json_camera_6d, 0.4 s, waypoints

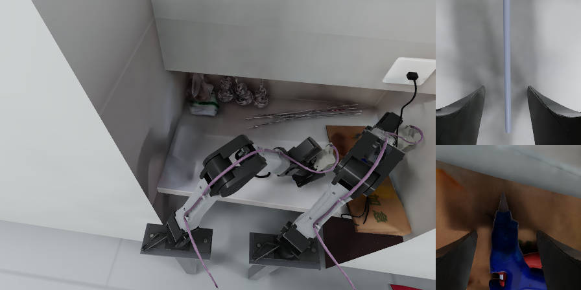R 588 60 986, 60 33 73, 21 82 -54, 68. L 328 118 971, 67 24 71, 24 83 -51, 49. Camera 896, 2 -54 -84
{"right": {"position": [0.588, 0.060, 0.986], "rotation": [0.773, -0.476, -0.421, 0.211, 0.817, -0.536], "gripper": 0.068}, "left": {"position": [0.328, 0.118, 0.971], "rotation": [0.706, -0.508, -0.493, 0.240, 0.827, -0.508], "gripper": 0.049}}

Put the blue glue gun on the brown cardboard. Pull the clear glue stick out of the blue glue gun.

{"right": {"position": [0.589, 0.059, 0.985], "rotation": [0.770, -0.476, -0.425, 0.213, 0.820, -0.532], "gripper": 0.064}, "left": {"position": [0.327, 0.119, 0.971], "rotation": [0.709, -0.508, -0.489, 0.240, 0.826, -0.510], "gripper": 0.044}}
